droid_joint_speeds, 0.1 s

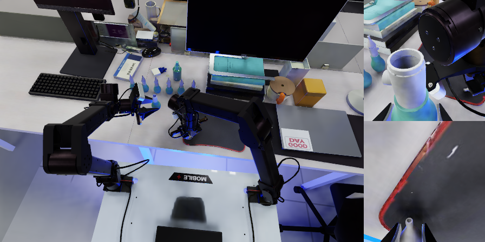R joints 53 123 96 -69 -4 22, 217 12 23, -15 -5 -99, 52 -85 -4, 20. L joints 5 74 37 -6 70 46, 290 164 150, 31 -92 -26, -95 -32 0, 38. Camera -156 32 819, 49 2 -87, 7 -100 1

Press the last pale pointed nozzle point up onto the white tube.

[-0.10, -0.53, -0.48, 0.49, -0.16, -0.38, 1.00, 0.00, 0.00, 0.00, 0.00, 0.00, 0.00, 1.00]
